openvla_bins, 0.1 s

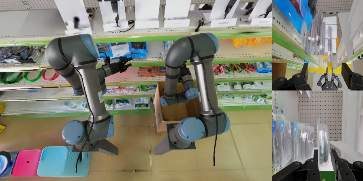R 316 -239 1041, -14 -87 47, -2 -47 -88, 23. L -39 -213 1041, 84 -41 36, 11 -53 -84, 58. Camera 953, -2 -46 -89

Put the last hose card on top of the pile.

128 128 128 128 128 128 0 128 128 128 128 128 128 167
